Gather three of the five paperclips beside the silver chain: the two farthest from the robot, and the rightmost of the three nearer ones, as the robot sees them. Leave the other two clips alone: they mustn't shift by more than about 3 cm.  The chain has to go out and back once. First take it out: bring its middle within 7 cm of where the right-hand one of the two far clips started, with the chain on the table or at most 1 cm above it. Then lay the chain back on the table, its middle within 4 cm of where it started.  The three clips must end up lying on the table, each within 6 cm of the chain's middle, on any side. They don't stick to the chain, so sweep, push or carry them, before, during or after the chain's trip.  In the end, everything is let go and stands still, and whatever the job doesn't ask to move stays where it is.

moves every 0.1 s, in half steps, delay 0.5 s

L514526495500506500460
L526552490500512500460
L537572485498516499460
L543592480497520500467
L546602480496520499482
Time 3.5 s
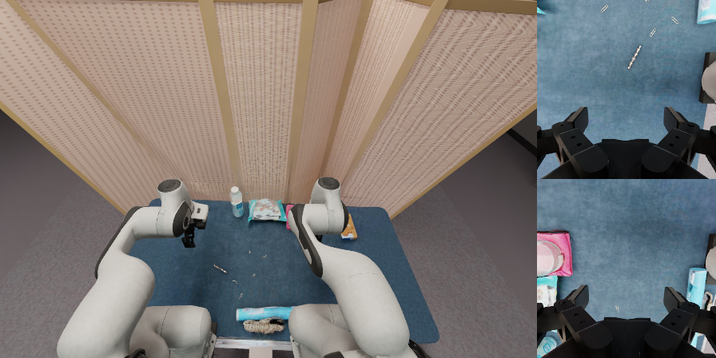C548 R548714366501600500503500400085e549629248 L423716361501600499503499400085e425631243

L545598482496520499493
L543602483495520496500
L541602486495520496500
L538600487495520496500
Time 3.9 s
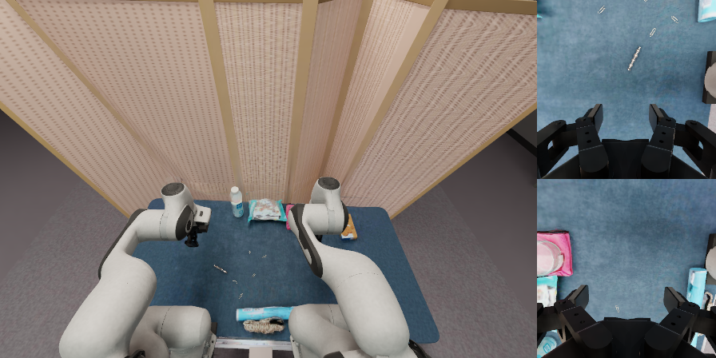C548 R548714366501600500503500400085e549629248 L426720360501600500498500400047e424631243

L535602487494520498500
L535606487494520498500
L533602487494520498500
L531606486494520498500
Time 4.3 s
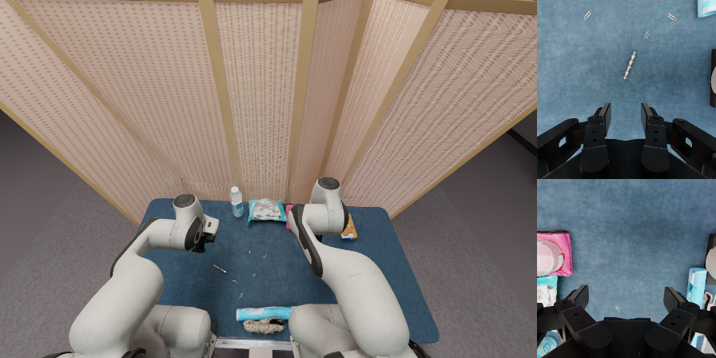C548 R548714366501600500503500400085e549629248 L431733358500600499489499401034e423630246

L528608486492520497500
L525606487492520497500
L521604489492518497500
L517596491494516498500
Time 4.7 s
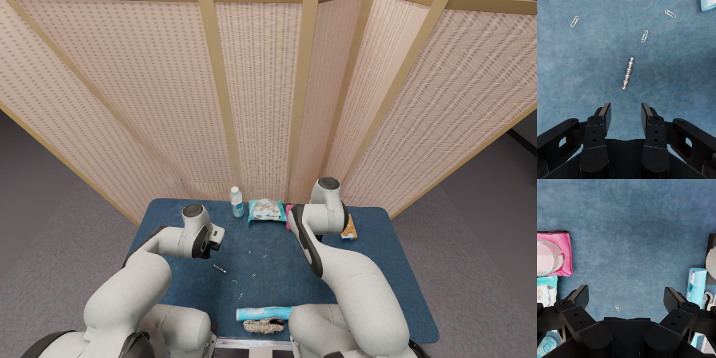C548 R548714366501600500503500400085e549629248 L435746357500600499479499402034e422627253

L515586491494514498500
L512574491494512498500
L512562491494510498500
L509544492497508498500
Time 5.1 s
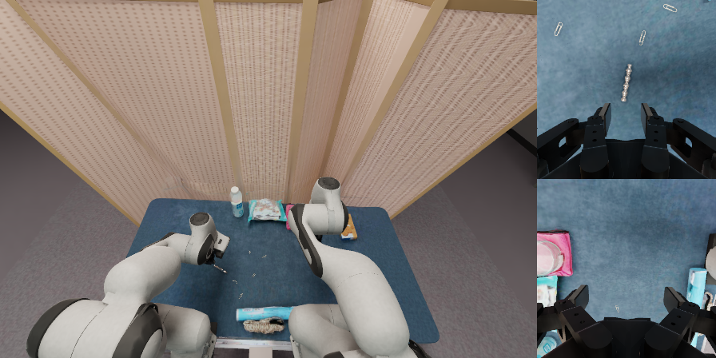C548 R548714366501600500503500400085e549629248 L438759355500600498470498405034e423624266

L508536496497508498500
L508532496497508498500
L507532498497508498500
L507532498497510498500
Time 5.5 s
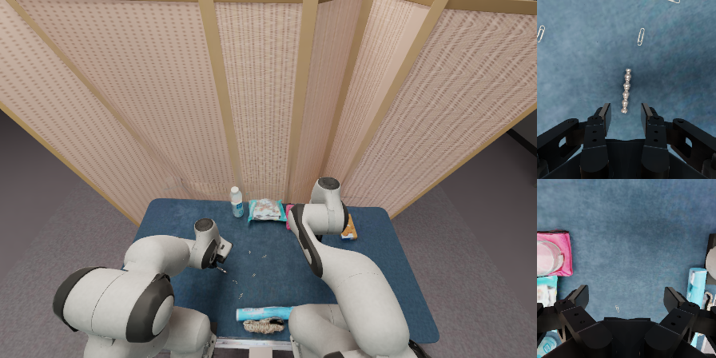C548 R548714366501600500503500400085e549629248 L439770355500600496464496407034e425623279

L505534496497510498500
L505534496497510498500
L505530496496506499500
L504524498496504499500
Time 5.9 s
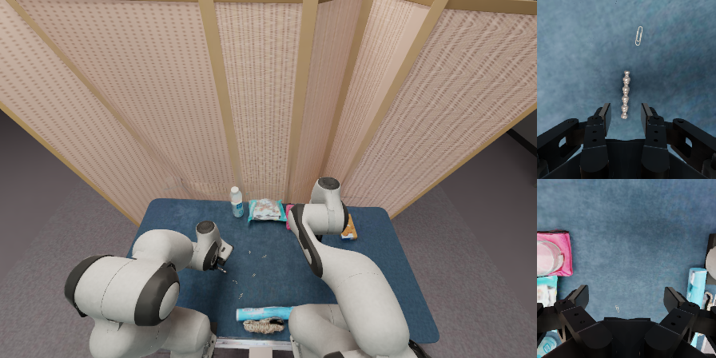C548 R548714366501600500503500400085e549629248 L440774355500600496460496408034e426623285

L506520499
L506514502
L506512502
L504512501
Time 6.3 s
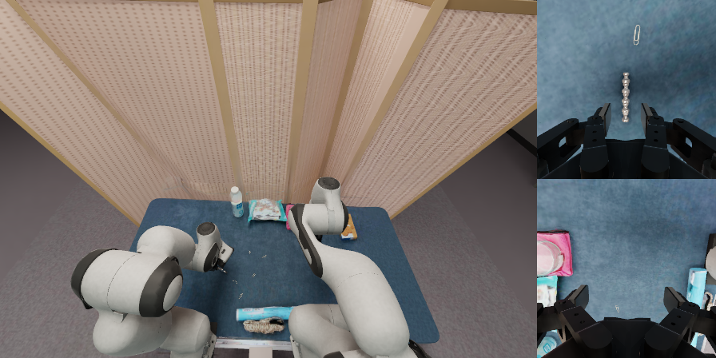C548 R548714366501600500503500400085e549629248 L440776354500600496456496410034e427623289

L504512501
L504512501
L504512501
L504512501
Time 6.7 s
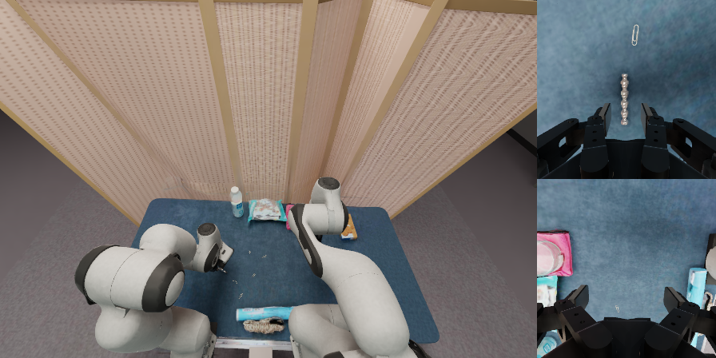C548 R548714366501600500503500400085e549629248 L440778354500600495455495411034e427623291

L504512501
L503512500
L502510501
L502508501
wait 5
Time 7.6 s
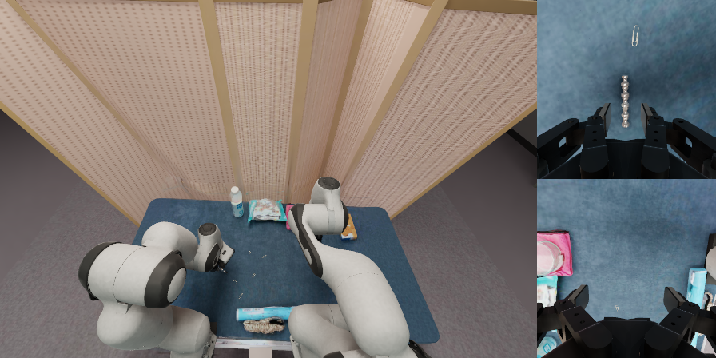C548 R548714366501600500503500400085e549629248 L440779354500600494455495411035e427624293

L497516500501498498495
L496532499500498500495
L494542498498498499495
L495546494
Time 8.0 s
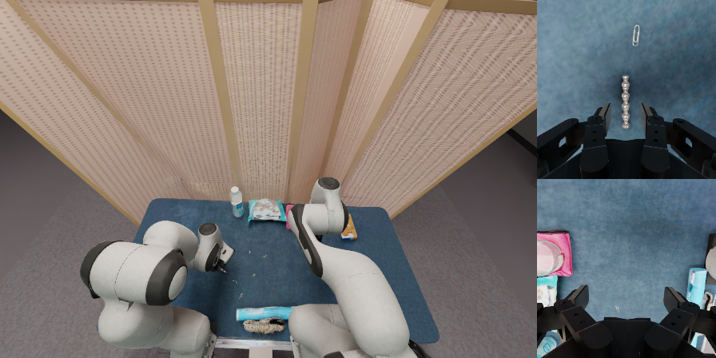C548 R548714366501600500503500400085e549629248 L440779354500600494455494411035e427624294

L496542495
L498528499
L500522503
L502518504
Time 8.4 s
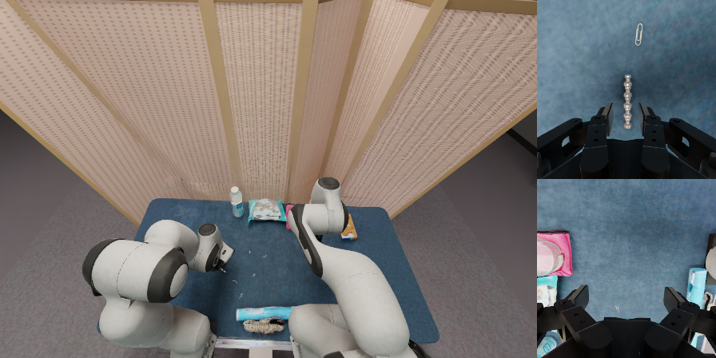C548 R548714366501600500503500400085e549629248 L440781355501600495455496411030e428624296

L502518504
L502516501500498500500
L502516501
L502516501
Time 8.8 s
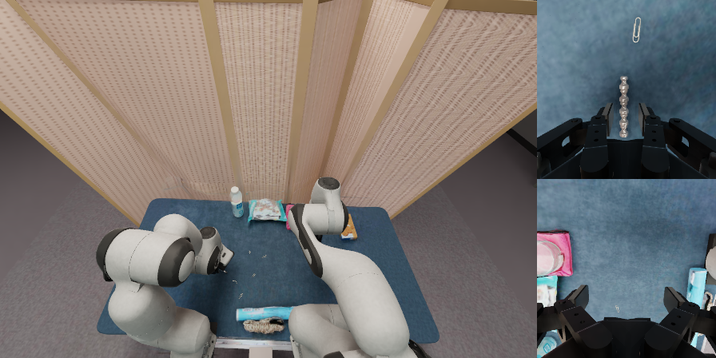C548 R548714366501600500503500400085e549629248 L439787354501600493456495410029e429626304

L503512502
L503508502
L504504501
L504500501
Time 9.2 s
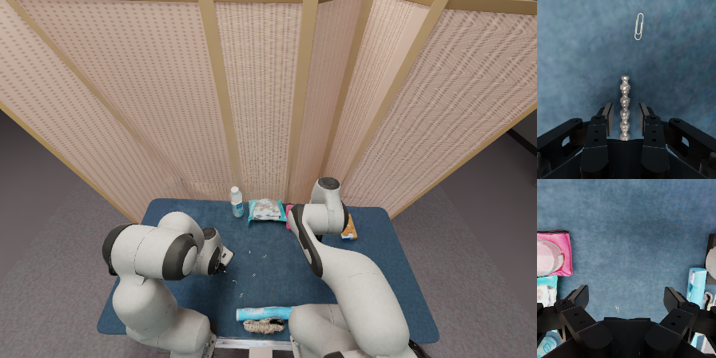C548 R548714366501600500503500400085e549629248 L439789354501600493456495410029e430628308

L504500501
L504500501
L504500501
L504500501
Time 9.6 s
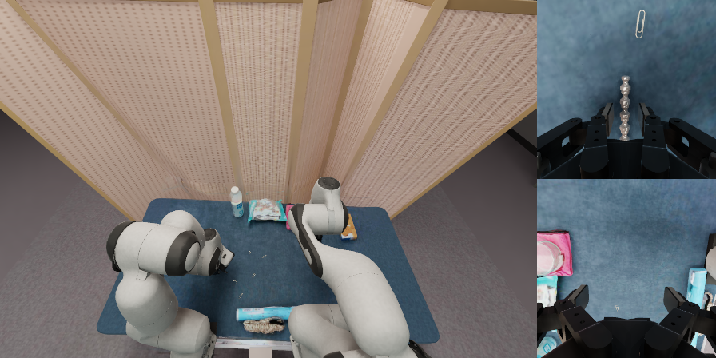C548 R548714366501600500503500400085e549629248 L439791354501600493457494410029e430629310

L504500501
L504500501
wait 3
L496500499
L496500499
L496500499
L496500499500498500470
L496498499500498500470
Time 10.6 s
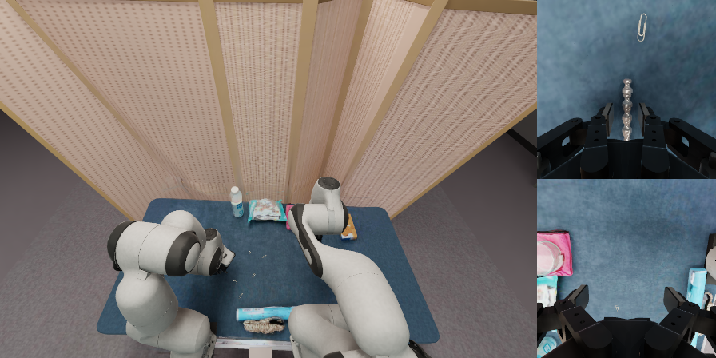C548 R548714366501600500503500400085e549629248 L440791354501600493456495410029e431629310

L496500499500500500473
L495500496499500502488
L496500495499500502489
L496500495499500502489
L502480497499500502489
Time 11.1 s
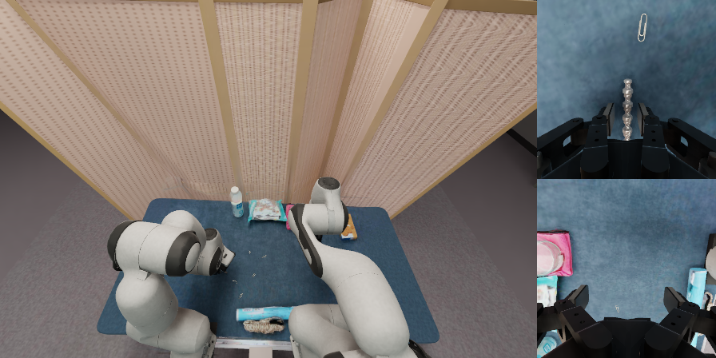C548 R548714366501600501503500400085e549629248 L440791354501600494456495410020e431629310

L507458498
L535450504
L563442511
L571444512
L587454512
L590464512
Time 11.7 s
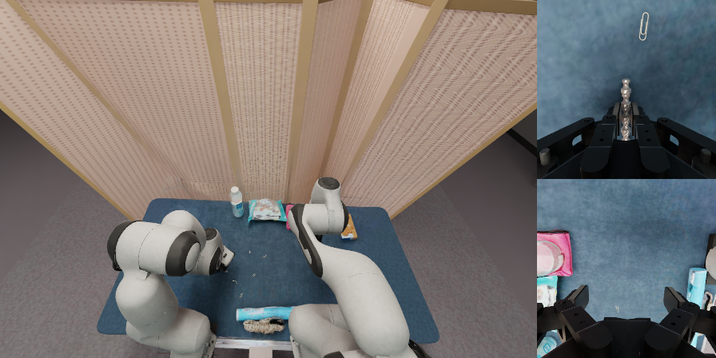C548 R548714366501600501503500400085e549629248 L440790355501600494457495410011e431629310

L581474510
L584480512
L586484513
L579490513
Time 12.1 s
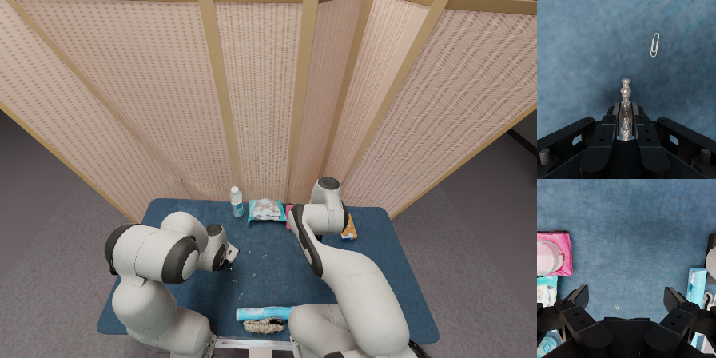C548 R548714366501600501503500400085e549629248 L447786357502600493457494410011e431627306

L585496515
L588500518
L581502517
L579510516
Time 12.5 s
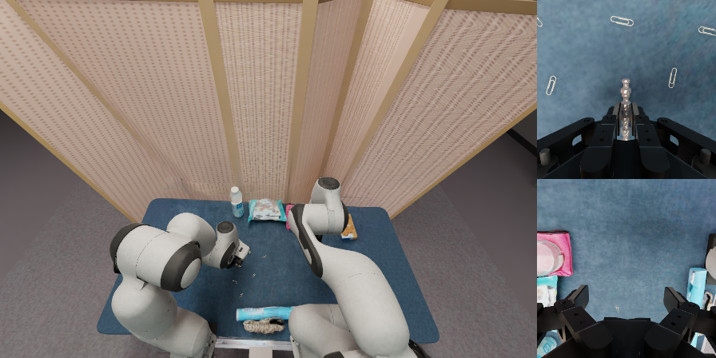C548 R548714366501600501503500400085e549629248 L460783359502600494457495410011e434627304

L570514514
L561516512
L551514512
L537508508
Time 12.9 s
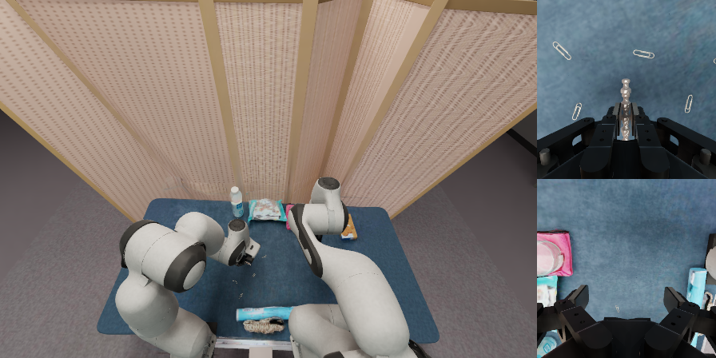C548 R548714366501600501503500400085e549629248 L472782361503600494457496410011e437628306

L525510507
L516512505
L510512503
L510514503
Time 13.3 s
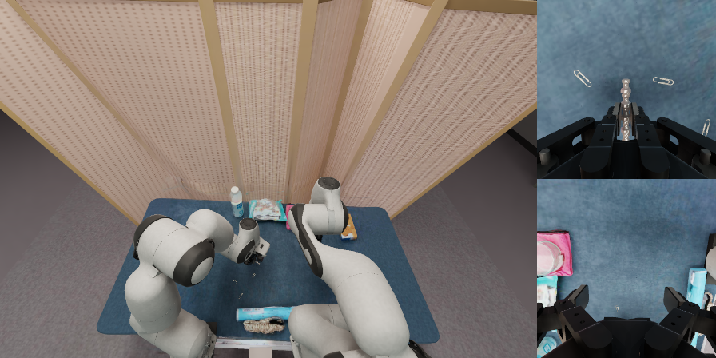C548 R548714366501600501503500400085e549629248 L483784363503600494457496410011e441631311

L509510505
L508512503
L506512505
L504510505
